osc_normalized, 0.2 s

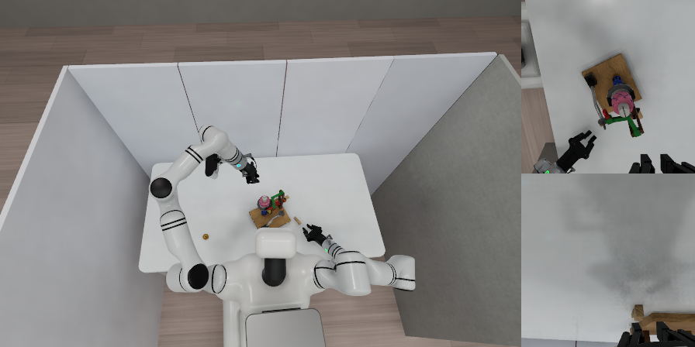R 277 -214 46, 71 47 -53, -56 83 -2, 21. L 385 30 389, 1 -42 -91, 100 -1 1, 16. Camera -120 43 1356, 48 -3 -88, -4 -100 1

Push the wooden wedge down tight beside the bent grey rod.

[0.071, 0.051, -0.054, 0.000, 0.000, 0.000, 0.29, 0.000, 0.000, 0.000, 0.000, 0.000, 0.000, 0.50]
